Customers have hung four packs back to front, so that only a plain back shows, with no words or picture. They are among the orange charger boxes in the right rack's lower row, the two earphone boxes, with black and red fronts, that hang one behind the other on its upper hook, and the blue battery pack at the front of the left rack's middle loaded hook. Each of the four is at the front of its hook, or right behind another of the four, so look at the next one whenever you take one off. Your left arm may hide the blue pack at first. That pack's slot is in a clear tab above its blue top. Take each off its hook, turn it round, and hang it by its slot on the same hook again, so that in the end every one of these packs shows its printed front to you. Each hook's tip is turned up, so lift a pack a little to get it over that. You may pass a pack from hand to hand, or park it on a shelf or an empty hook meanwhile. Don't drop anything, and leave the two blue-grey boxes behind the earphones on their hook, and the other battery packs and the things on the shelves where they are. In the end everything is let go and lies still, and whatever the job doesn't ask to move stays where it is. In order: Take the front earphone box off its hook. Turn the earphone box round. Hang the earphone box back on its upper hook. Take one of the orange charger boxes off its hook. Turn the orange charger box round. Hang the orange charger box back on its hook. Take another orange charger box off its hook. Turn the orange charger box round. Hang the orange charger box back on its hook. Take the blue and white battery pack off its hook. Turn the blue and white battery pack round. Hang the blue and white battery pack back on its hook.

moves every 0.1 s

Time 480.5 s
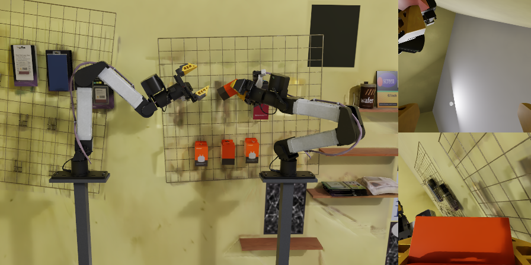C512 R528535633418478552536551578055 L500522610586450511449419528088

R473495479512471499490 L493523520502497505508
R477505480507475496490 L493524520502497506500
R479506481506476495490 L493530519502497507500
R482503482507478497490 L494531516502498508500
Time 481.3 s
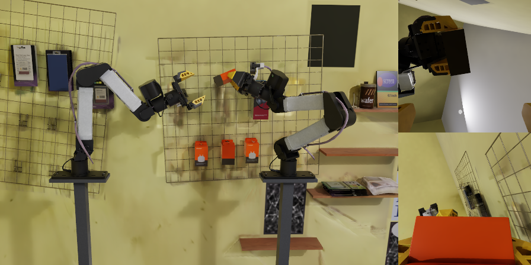C512 R523524629412461527512536592055 L497531621589456516454415524093

R489501487505485495490 L498512500502500503500
R489501487505486495490 L498512501
R490500488505487495490 L498512501
R490498488505488495490 L497511501
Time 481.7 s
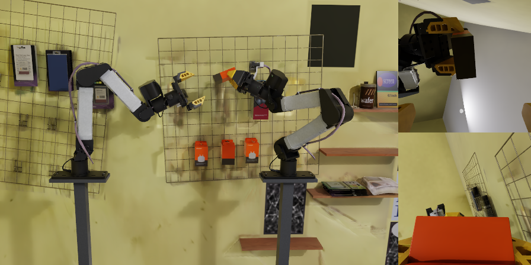C512 R522522627412458521506533594055 L496533620589457515455414524093

R491497488505488495490 L498509501
R492497489506489495490 L499505501
R492500490505490494490
R492503491503491494490
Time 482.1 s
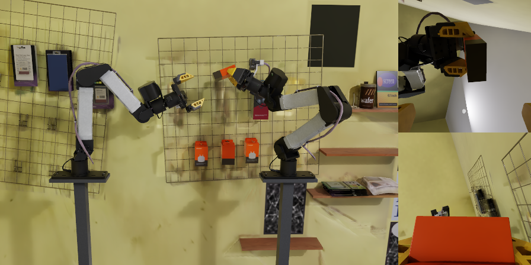C512 R522520627412456517503530595055 L496534621590458515456413523093

R492505491503491494490
R493505491503492494490
R493506492502492493490
R493506492502492493490
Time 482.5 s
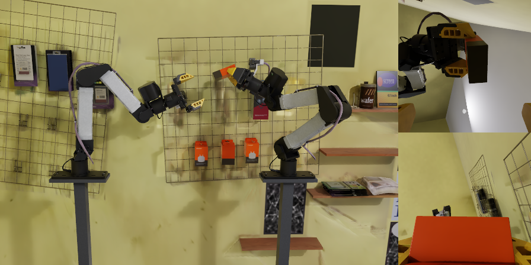C512 R522519626411457515502529596055 L496534621590458515456413523093

R493506492502493494490
R494506492502494495490
R496504493502495497490
R498502494502496498490
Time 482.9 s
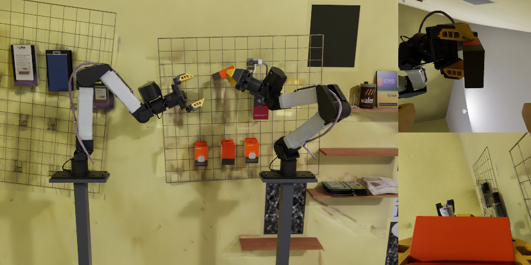C512 R520521625409460511499529596055 L496534621590458515456413523093

R499501496
R500499498
hold
R501498501
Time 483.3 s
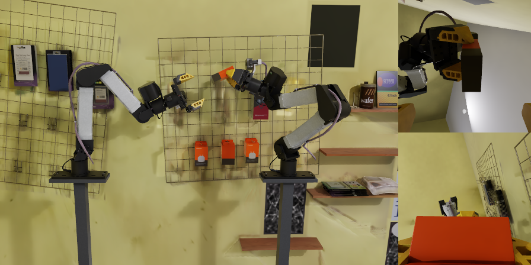C512 R520521624408461508497528596055 L496534621590458515456413523093

hold
hold
hold
hold
L511493501
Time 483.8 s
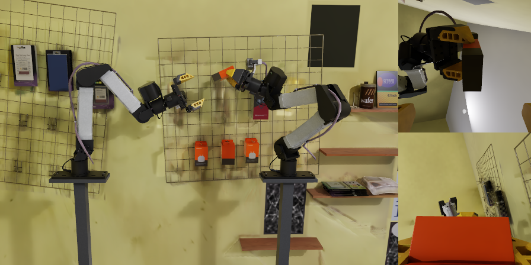C512 R520521624408461508497528596055 L496535621590459515456413523093

L522486503
L532476504
L534464503501499496500
L529464502501499495500
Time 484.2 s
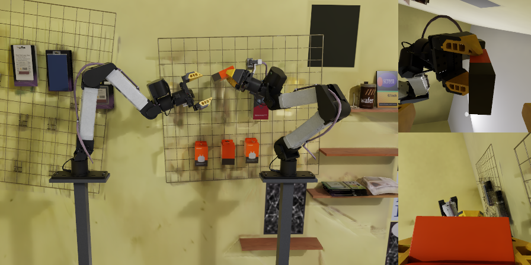C512 R520521624408461508497528596055 L505532624591461515459412524093

L524470499501499495500
L519477498501499496500
L516480498501499497500
L514481498
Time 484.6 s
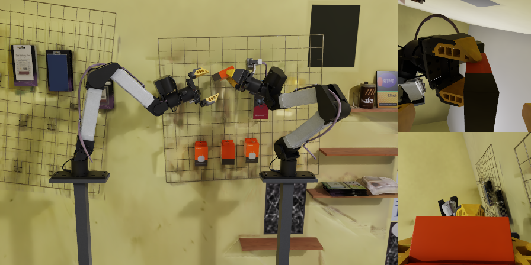C512 R520521624408461508497528596055 L511529625591461516458412523093

L512480498501499497500
L509481497501499497500
L509482496501499497475
L510482496501499497475
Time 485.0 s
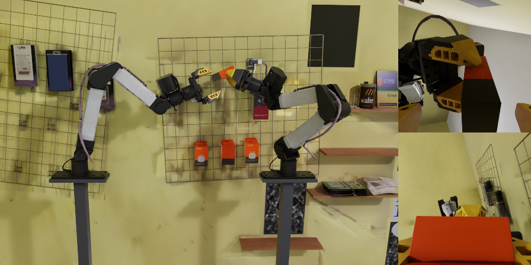C512 R520521624408461509497528596055 L513528625591461516458412523075

L511482496501500497487
L509483496500500497500
L506483496500500497481
L505484496501500497481
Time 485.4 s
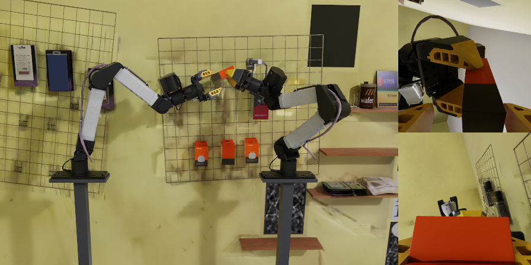C512 R520521624409461509497528596054 L515527626591461516458412523055

L504484495501500497491
L504485495500500497500
L504485495500500497500
L504485495501500497500
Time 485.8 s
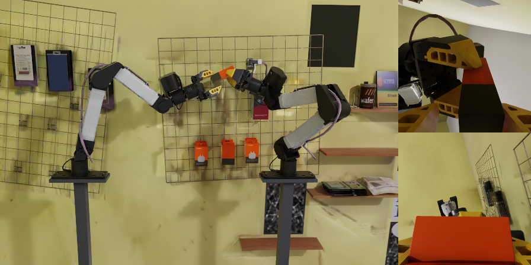C512 R520521624409461509497528596054 L516526625590460516457413523050

L502488496501500497466
L501494498500499499466
L501498500500499500483
L501500500500499500492
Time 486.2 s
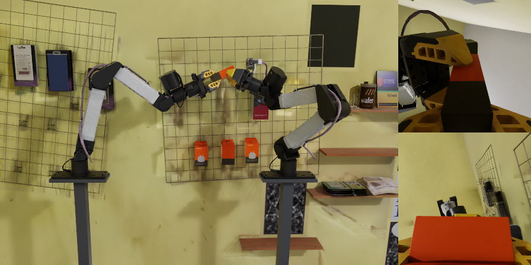C512 R520521624409460509497528596055 L516523625589458515455413522024

L501500499500499500493
L501500500500499500493
L500501500
hold
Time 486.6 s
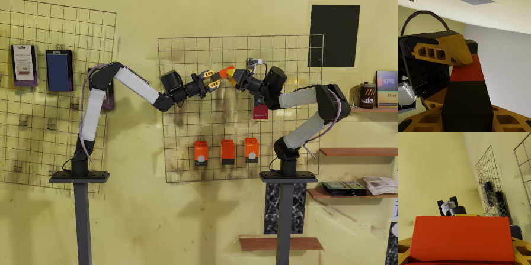C512 R520521624409460509497528596055 L516523625589458516455413522024

hold
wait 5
R499502500500500500540
R499502500500500500540
R499502500500500500522
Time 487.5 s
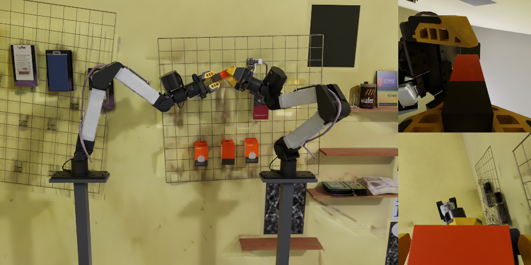C512 R520520624409460509498528596093 L516524624590459517456413522024

R499502500 L499498500
R499502500 L498497500
R500502499 L498497500
R505512497 L498497500
R509520495 L498498500
R508524495 L499497500
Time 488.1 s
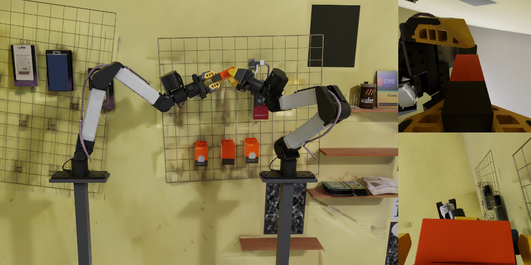C512 R522522624410458510499525597093 L517524624590459517456413522024

R506527495497498497500 L499498500512495502490
R506525494497497497500 L499498500522490503490
R506525494497497497500 L499498500528488504504
R505523494496497497500 L499498500528488504500
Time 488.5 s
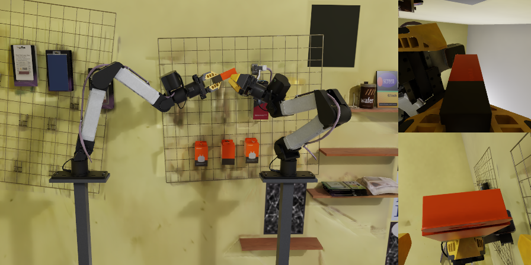C512 R524526623410458510499525597093 L516524624590459516458409503022

R503521495496497497500 L499498500524489503500
R502516496497497498500 L499498500537483505500
R501513497497497498500 L499498500551477508500
R500512498497497497500 L499498500562471510500
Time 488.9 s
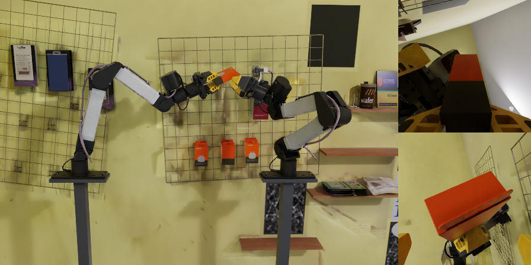C512 R525528622410458510499524597093 L516524624590459516466413464022

R499512498496498497500 L499497499568468510500
R499512498496498497500 L499497499571467511500
R499511498497498498500 L498497500573466511500
R499509499498498498500 L498497500574466511500
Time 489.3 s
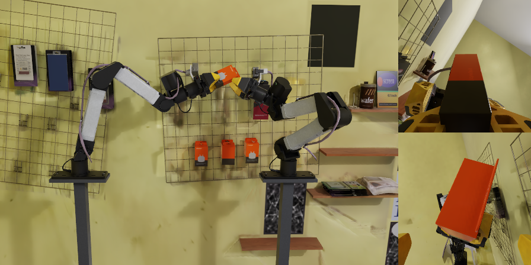C512 R525530622409459510499526596093 L516524624590459515495455411022

R499506499498498499500 L498497500574466511500
R498500500 L499497500574466511500
R497497502 L498497499574466511500
R496494503 L498497499574466511500
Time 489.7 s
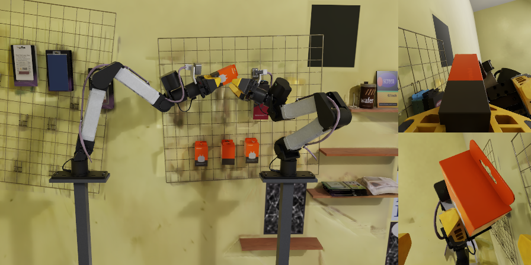C512 R525531622409460509498528596093 L516523624591460515527526407022

R495491504 L499497499574466511500
R497489502 L498497499573466511500
R498487500 L498497499573466511500
R499485499503501502500 L498497499553476508500
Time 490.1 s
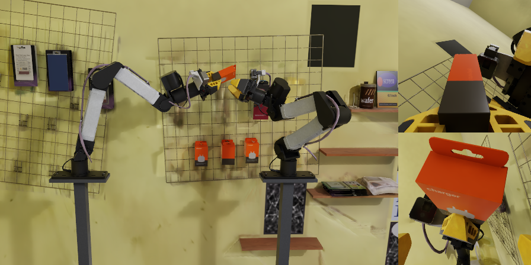C512 R524532623408462510498530595093 L516524623591461516542580457022

R499486499503501502500 L499497499533485505500
R500485499504501502500 L499497499516493502500
R500485499504501502500 L499497499508497501500
R500489500503501502500 L499497499504499500500
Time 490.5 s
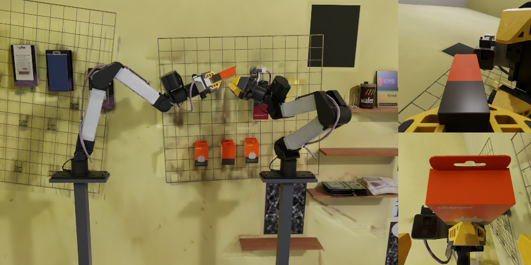C512 R524529622408461509497528596093 L517524623591461516541588478022

R500495501 L499497499
R500499502 L499497499
L499497499
L499498499
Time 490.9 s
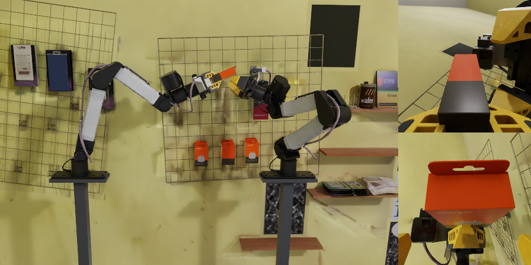C512 R524529623408461509498528596093 L517524623591461516541589480022

L499498499
L499498500
L499498500
L499498500
L499498499
L499498499
L499498500
L499498500
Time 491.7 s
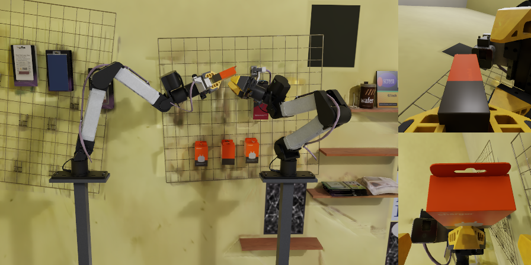C512 R524528623409460509498528596093 L517524623591461516541589480022

L499498500
L499498499
L499498499
L499498500
L499498500
L499498500
L499498500
L499498500
R495489505 L499498500
R490478511 L499498499
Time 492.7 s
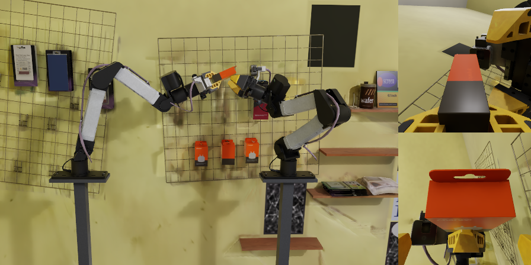C512 R523526624409460509498527596093 L517524623591461516541589479022

R489478510
R491486506
R496495502
R498498501
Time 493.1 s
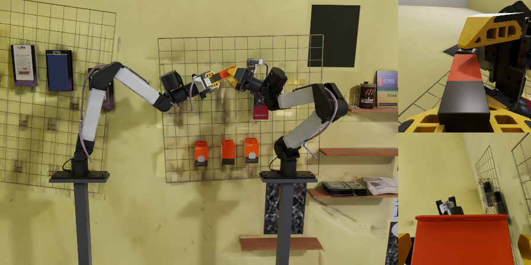C512 R521521626409460509497528596093 L516523623591461516542589479022

hold
hold
R499501500500501500479
R499501500500501500479
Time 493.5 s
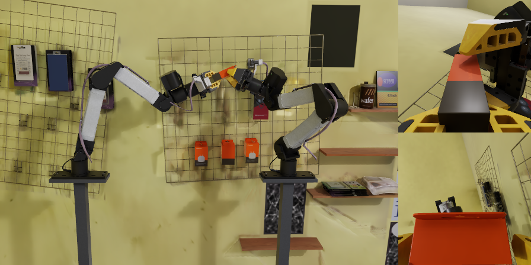C512 R521521626409460509497528596077 L516523623591461516542588479022

R499500500500501500491
hold
hold
hold
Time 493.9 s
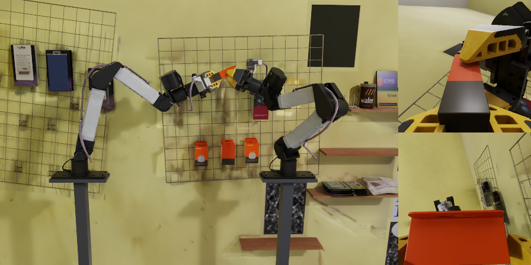C512 R521521626409460510498528596073 L516523623591461516542588479022

R501499499500500500472
R501499499500500500472
R500500499500500500487
R500500500500500500490
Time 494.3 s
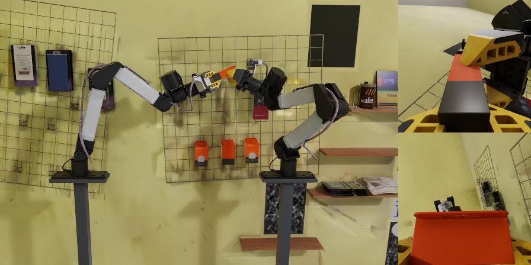C512 R521521626409460510498528596055 L516523623591461516542588479022

R500500500500500500490
R500500500500500500490
L500501500500500500540
L500501500500500500540
L500501500500500501538
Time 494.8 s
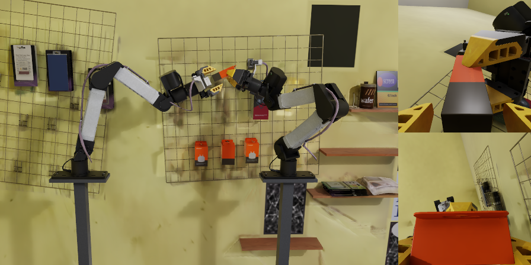C512 R521521626409460510498528596055 L516523623590460516542588480065

L501502501500500501518
L501502501500500501508
L502504501
L501503501
L501503501
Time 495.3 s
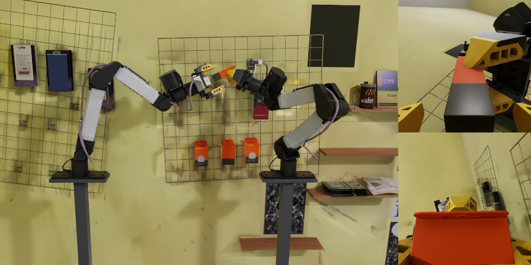C512 R521521626409460510498528596055 L516522623590460515542588480077

R504498500 L488510499500500501517
R508497501 L474515497500500501517
R510496501 L463522494499500501508
R508498500495500499490 L461525494
